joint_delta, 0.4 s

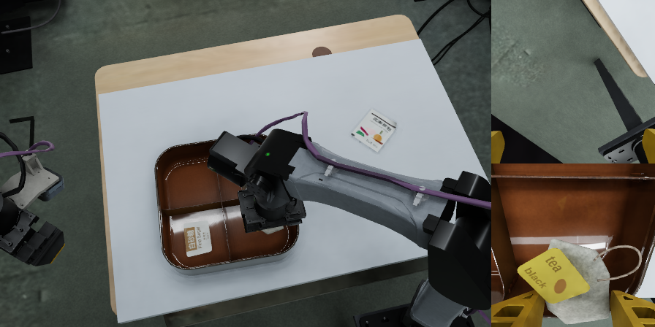R joints 45 102 79 -68 0 47, 224 -84 96, -1 -1 -100, -3 -100 1, 42. L joints 0 88 81 -83 0 41, 260 312 170, -1 0 -100, -65 -76 0, 92. Camera -3 8 852, 41 -9 -91, -21 -98 0

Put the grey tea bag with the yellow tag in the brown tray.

R513554441621500516487 L500500500500500500501
